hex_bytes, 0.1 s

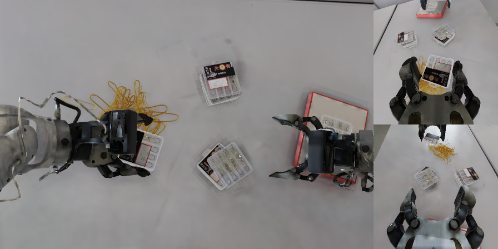R 273 801 188, -90 41 11, 5 -16 99, 101. L 40 811 184, 91 42 9, 3 16 -99, 82. Camera 883, 14 95 27, 99 -14 0

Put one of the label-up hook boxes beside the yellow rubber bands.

8137DF85285A8027E72637AA7CD7798947EB7C5811
